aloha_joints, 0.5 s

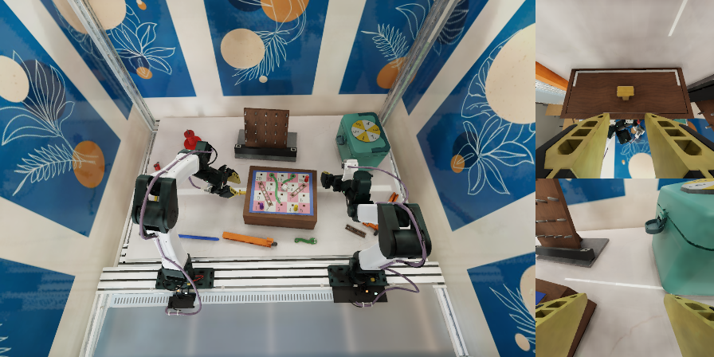R joints 0 88 22 41 -12 3, 381 -273 90, 89 20 -42, 16 -98 -13, 93. L joints -9 107 72 -51 47 -93, 318 127 98, -8 -72 -69, 99 -11 0, 43. Camera -146 7 973, 50 0 -87, -2 -100 -1
[-0.157, 1.872, 1.252, -0.896, 0.818, -1.621, 0.46, -0.004, 1.531, 0.391, 0.707, -0.214, 0.053, 1.00]

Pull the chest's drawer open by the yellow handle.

[-0.197, 1.909, 1.176, -0.743, 0.815, -1.683, 0.47, -0.004, 1.531, 0.391, 0.707, -0.214, 0.053, 1.00]
